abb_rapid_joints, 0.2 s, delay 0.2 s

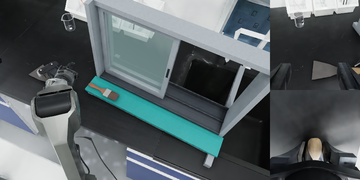R joints 36 118 -69 37 29 -59, 315 22 16, 13 45 -88, -93 36 4, 26. L joints -30 47 -23 57 15 -65, 254 204 209, 88 -23 -41, -26 -97 0, 55. Camera -34 -440 817, 51 18 -84, 39 -92 4
T_ROB_R: MoveAbsJ [36.4,117.7,-68.5,36.7,28.6,-59.5], vmax, fine, tool0;
T_ROB_R: g_MoveTo 26.0;
T_ROB_L: MoveAbsJ [-30.0,46.7,-23.5,57.3,15.4,-64.8], vmax, fine, tool0;
T_ROB_L: g_MoveTo 55.3;

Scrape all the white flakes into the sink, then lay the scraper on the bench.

T_ROB_R: MoveAbsJ [36.3,117.2,-68.5,37.4,27.9,-59.9], vmax, fine, tool0;
T_ROB_R: g_MoveTo 0.0;
T_ROB_L: g_MoveTo 56.1;
